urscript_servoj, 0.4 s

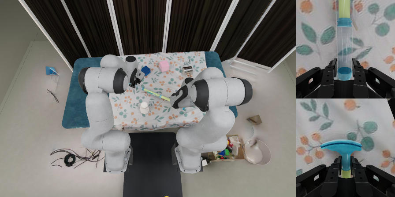R joints -7 4 9 -165 -3 169 77, 347 -232 40, 0 0 -100, -89 45 0, 17. L joints -6 25 -5 -128 5 153 57, 534 143 40, 0 0 -100, -89 45 0, 28. Camera -189 17 1173, 46 1 -89, 0 -100 -1
servoj([-0.1205, 0.0722, 0.1598, -2.8769, -0.0550, 2.9440, 1.3458]) # right
rq_move(205) # right
servoj([-0.1082, 0.4347, -0.0841, -2.2330, 0.0876, 2.6652, 0.9904]) # left
rq_move(171) # left

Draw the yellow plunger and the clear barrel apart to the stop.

servoj([-0.1842, 0.0309, 0.1218, -2.9376, -0.0237, 2.9674, 1.2117]) # right
rq_move(255) # right
servoj([-0.0443, 0.4605, -0.0789, -2.1837, 0.0744, 2.6389, 1.0737]) # left
rq_move(255) # left
